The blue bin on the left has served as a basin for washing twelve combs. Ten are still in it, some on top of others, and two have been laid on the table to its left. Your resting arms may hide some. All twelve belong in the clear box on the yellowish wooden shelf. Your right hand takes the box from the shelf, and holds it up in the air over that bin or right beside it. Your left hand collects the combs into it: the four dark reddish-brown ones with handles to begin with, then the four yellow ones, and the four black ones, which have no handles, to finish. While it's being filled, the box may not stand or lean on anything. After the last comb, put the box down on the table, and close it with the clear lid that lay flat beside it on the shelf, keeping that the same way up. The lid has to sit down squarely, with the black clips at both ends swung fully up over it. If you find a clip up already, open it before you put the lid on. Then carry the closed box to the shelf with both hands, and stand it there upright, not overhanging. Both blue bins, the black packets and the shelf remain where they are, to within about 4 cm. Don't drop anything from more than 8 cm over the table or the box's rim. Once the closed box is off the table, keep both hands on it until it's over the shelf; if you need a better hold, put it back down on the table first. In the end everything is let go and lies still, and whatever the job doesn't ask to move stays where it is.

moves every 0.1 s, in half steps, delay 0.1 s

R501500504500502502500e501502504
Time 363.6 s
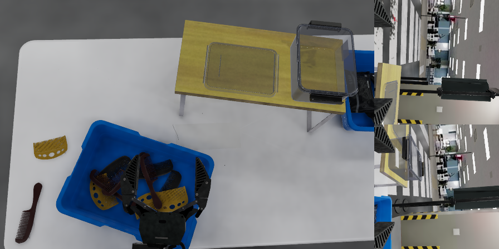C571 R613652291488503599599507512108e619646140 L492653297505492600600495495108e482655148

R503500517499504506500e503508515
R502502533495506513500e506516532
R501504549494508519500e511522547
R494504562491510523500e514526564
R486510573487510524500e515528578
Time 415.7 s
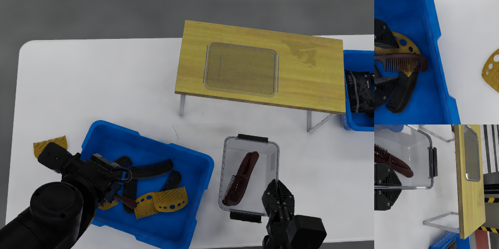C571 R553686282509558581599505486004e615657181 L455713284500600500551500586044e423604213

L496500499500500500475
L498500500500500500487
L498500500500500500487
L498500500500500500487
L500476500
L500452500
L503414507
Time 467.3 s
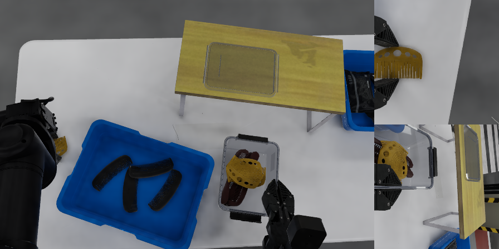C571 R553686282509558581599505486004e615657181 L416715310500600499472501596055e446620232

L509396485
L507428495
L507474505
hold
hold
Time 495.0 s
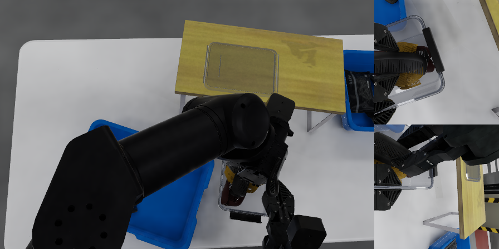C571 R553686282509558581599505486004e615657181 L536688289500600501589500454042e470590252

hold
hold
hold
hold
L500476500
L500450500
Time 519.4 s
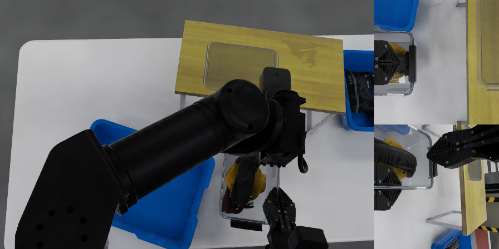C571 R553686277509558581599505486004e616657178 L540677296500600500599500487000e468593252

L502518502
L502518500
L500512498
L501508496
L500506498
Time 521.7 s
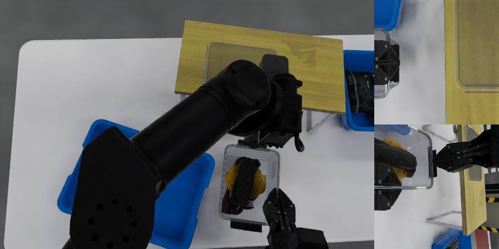C571 R553686277509558581599505486004e616657178 L541682306500600500599500487000e479596253

L501510516
L499512514
L498514510
L499490506e498510498
L498466502e490502500
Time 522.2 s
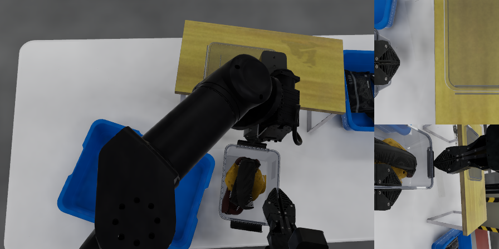C571 R553686277509558581599505486004e616657178 L541684309499600500599501487000e484597254

L506446503
L501440504
L501456506
L499482506
L500496502
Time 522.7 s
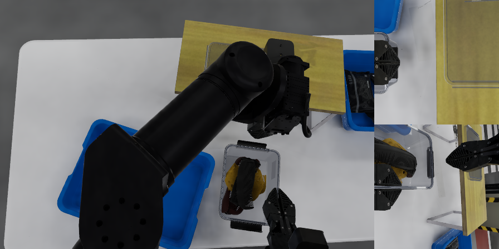C571 R553686277509558581599505486004e616657178 L542675309500600500599500487000e482595254

L500496502
L498496502
L498496502
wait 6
R518502512502484500497 L496484520511500498500
R535506521502470500497 L490470539521500496500
R557502533503466496497 L490462551525500497500
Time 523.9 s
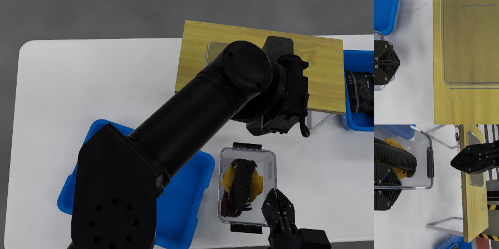C571 R553687277501558581600506495004e622656178 L540672312500600505599500487000e480594254

R554498537503466496497 L494464552525500497500
R554496539505466497497 L496468554523500496500
R552498539504464499497 L493474556523500496500
R550498538502464498497 L495484558525498497500
R552498539503466496497 L496492560525498495500
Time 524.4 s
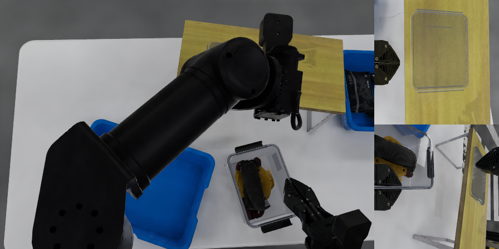C571 R563689284473558577596506529004e647644183 L538665326503596527599501487000e474591253

R549498540502466498497 L501498559524500494500
R549500540502468498497 L501502559523500496500
R547500542504468499497 L501504559523500498500
R545500539505466497497 L499508557521500498500
R545500539503466496497 L499510557521500496500e506526499
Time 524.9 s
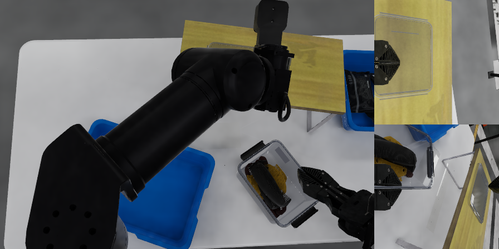C571 R571690290449557564581506559004e662631189 L538663343506588548599500488000e473593253

R541498541502466498497 L499510559523498496500e507530497
R537500538502466498497 L503510558523498496500
R536504535502466498497 L503508558523500496500
R532504533502466498497 L501510559521500498500
R532502535502466500497 L496512560519500498500
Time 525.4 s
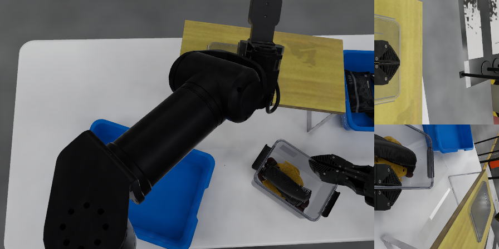C571 R579691296431557544556505582004e665625196 L538663359508575566599500488000e475598253

R526502532502466500497 L498516551515500499500
R526502534502466500497 L496522540510498500500
R523502531502466500497 L501530529
R523502531502466500497 L500534522
R516512523500478500497 L496524511
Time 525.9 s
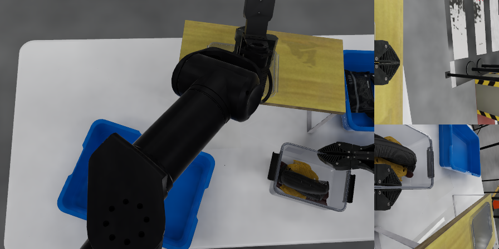C571 R585693301419557515522505597004e658627208 L538667371509568573599499488000e483601253

R508518520500492500497 L496512501
R500520508500496502497 L498504500
R501518506 L500504500
R501514504500496500497 L500506500
R501508504 L502506498
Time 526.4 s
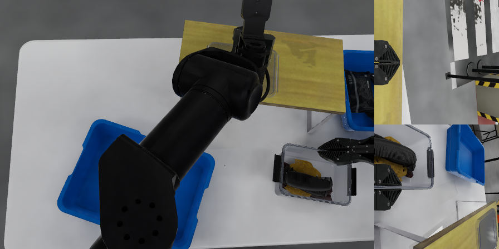C571 R587698303419557511517505598004e652629214 L537668371508568573599500489000e486602253

R499506506 L503504496
R497510504
R498514502
R498508502 L496502501
hold
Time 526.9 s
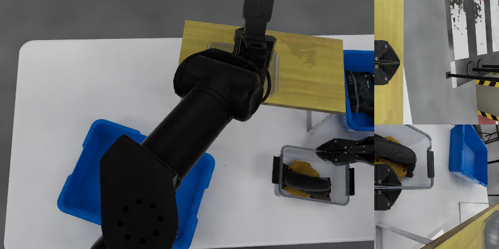C571 R587701304419557510516505599004e649630216 L538668371509568573599500488000e486602253

hold
hold
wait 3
L501504496
L503510494
L503512493
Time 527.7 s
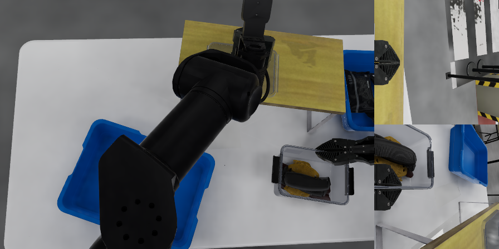C571 R586701304419557510516505599004e649630216 L537669370509568573599500489000e485602253

L503512494
L503512496
L501512496
L502510498
L502508498
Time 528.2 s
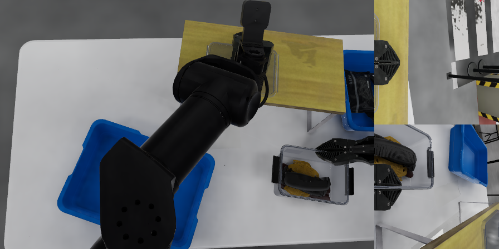C571 R586701304419557510516505599004e649630216 L537672370508568573599500489000e485604253

L502508498
L502512498
L500500500
L500500500
hold
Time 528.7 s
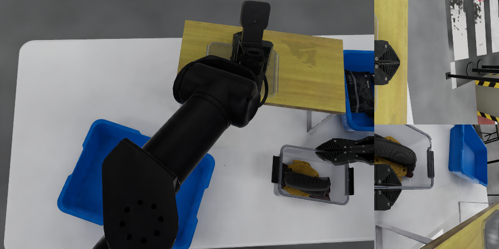C571 R586701304419557510516505599004e649630216 L537672370509568573599500489000e486604253

hold
L500498498
L501496496
L500496488
L500496482
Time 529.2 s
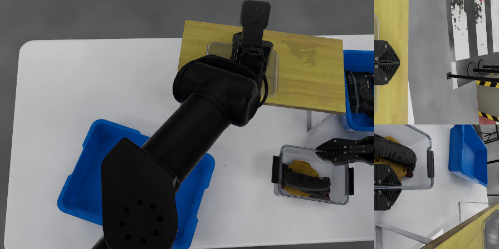C571 R586701304419557510516505599004e649630216 L537672370508568573599500489000e485604252

L501496474
L502498468
L503500462
L502504460
L505504473
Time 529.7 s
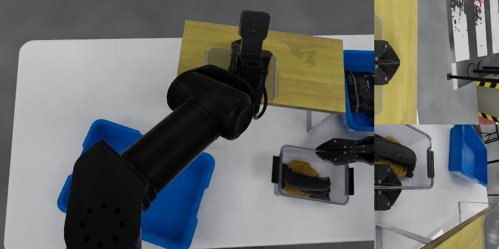C571 R586701304419557510516505599004e649630216 L536671363508568573599500489000e475604251

L505504476
L503504476
L501504482
L503504486e489512494
L502504488e489512494
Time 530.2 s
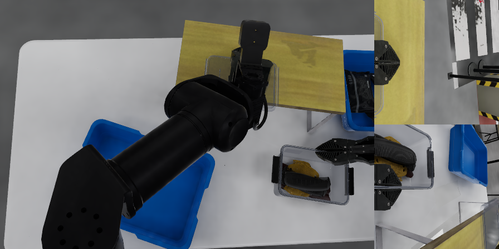C571 R586701304419557510516505599004e649630216 L536671358508567573599500489000e470605250

L502492488
L502478490
L501480496
L502484502
L502494502
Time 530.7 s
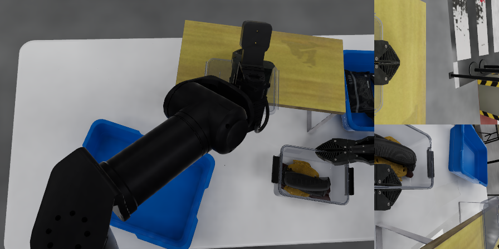C571 R586701304419557510516505599004e649630216 L536669356508568573599500488000e468605249

L502496500
L502496500
L502496502
L500496502
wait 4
R500502500 L500486492510508510514
R500504500 L497472483520514522507
L497470473521518529507
L500472469521520529500
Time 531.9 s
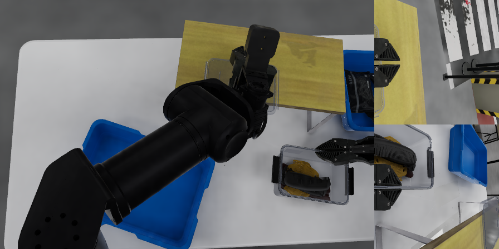C571 R586701304418557510516505599004e649630216 L535663354506561579597514481006e464604249

R500502498500500500527 L496478467521518529505
R500502498500500500527 L495488462521518529505
R502504498500500500523 L496496458521520530507
R502504498500502500509 L494502458521518530506
R504484499 L494504458519518528508
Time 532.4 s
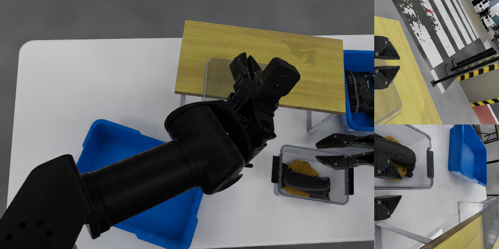C571 R586701304418557511516505599030e650629216 L534659346506545589586543473013e457601246

R508464500 L494504456519518528506
R520444504 L492502458521518529508
R524436505 L494504456519520528505e476504487
R530456492499500484494 L492504458519518530507e476504485
R534478480498498469494 L492506456519518528506
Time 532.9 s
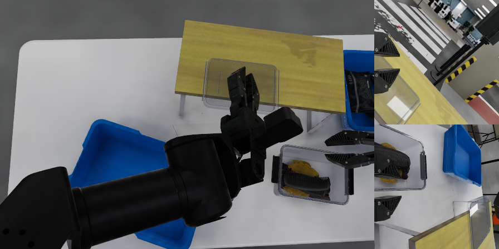C571 R589692303420558511517506598029e656625213 L532658337511531594569566471021e452600244

R534488472497496463489 L495508454519518528508
R534492470497498461492 L490506457521518530506
R534492470497498461488 L494502458521518530505
R534490470497496463491 L492504458519518528500
R532490470497498463490 L494508458519518528500
